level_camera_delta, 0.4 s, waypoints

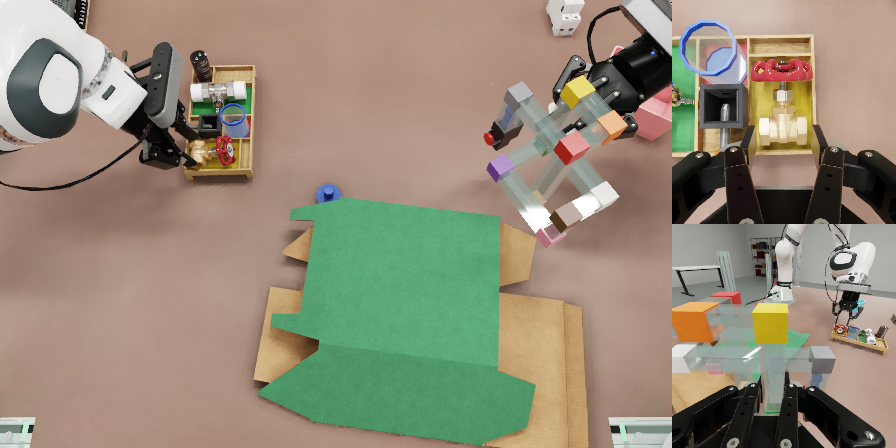R 300 633 413, -80 44 -42, -47 -1 88, 24. L -234 777 468, 42 91 0, 1 -1 -100, 49. Camera 834, 1 92 40, 100 -1 0

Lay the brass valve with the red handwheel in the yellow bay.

R500500500500500500476 L486436499498493502499
